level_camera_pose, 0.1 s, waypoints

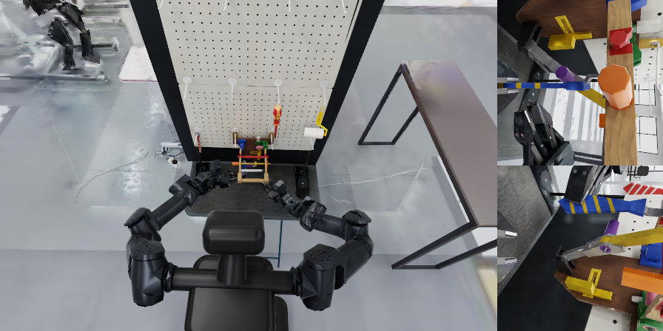R 89 1182 687, -57 25 78, 77 -16 61, 20. L -26 1139 702, 91 24 33, 34 0 -94, 5. Camera 1369, 0 83 55, 100 -1 0
R522795422443525578577484561020 L494785425591524533534500406005

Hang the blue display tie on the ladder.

R522795422443525578577484561019 L494780426592522532533500406000
